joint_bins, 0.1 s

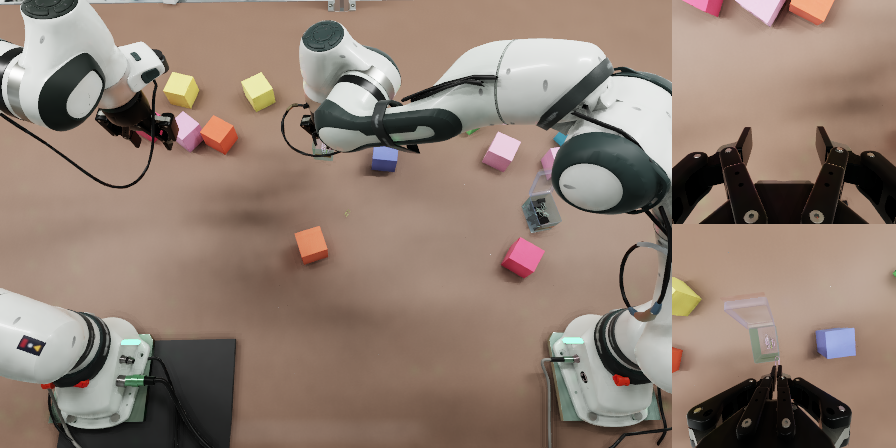R joints 37 44 18 -82 -17 124 75, 457 38 103, 2 -1 -100, -25 -97 1, 6. L joints -19 -22 -1 -148 0 126 -14, 380 391 241, 0 0 -100, -12 -99 0, 63. Camera -95 17 1036, 35 1 -94, 0 -100 -1

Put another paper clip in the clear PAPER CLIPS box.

128 131 129 133 128 126 125 1 128 128 128 128 128 128 128 179
